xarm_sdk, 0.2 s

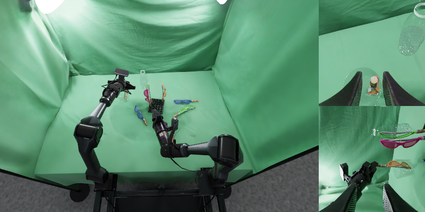R 273 10 233, 94 30 -17, -18 -1 -98, 27. L 530 199 185, 72 -4 -69, -19 -97 -15, 28. Camera -170 -18 1026, 53 0 -85, -2 -100 -2
right.set_servo_cartesian([272.7, 9.7, 233.1, -99.8, 2.7, -73.0])
right.set_gripper_position(231)
left.set_servo_cartesian([530.4, 199.4, 184.7, -167.6, -45.1, -20.2])
left.set_gripper_position(236)

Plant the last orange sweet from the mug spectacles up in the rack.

right.set_servo_cartesian([272.7, 9.5, 232.9, -99.9, 2.7, -73.1])
right.set_gripper_position(235)
left.set_servo_cartesian([532.6, 199.1, 178.7, -168.1, -44.7, -19.8])
left.set_gripper_position(241)
